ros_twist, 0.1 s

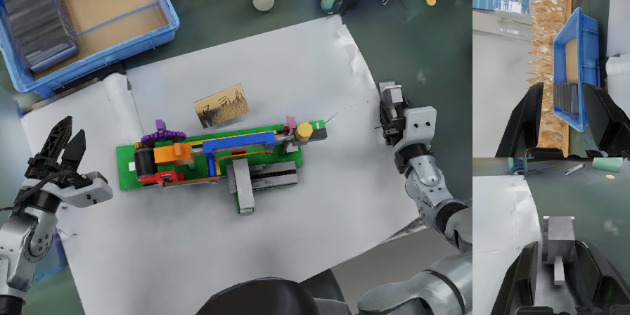R 302 -358 20, 93 -15 -34, -16 -99 0, 34. L 377 192 185, 82 -51 -26, -31 -2 -95, 36. Camera 155 4 824, 17 -5 -98, -30 -95 0

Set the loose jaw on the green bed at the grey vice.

right_twist: {linear: {x: 0.000, y: 0.000, z: 0.000}, angular: {x: 0.00, y: 0.00, z: 0.00}}
right_gripper: {position: 0.033}
left_twist: {linear: {x: 0.000, y: 0.000, z: 0.000}, angular: {x: 0.00, y: 0.00, z: 0.00}}
left_gripper: {position: 0.036}
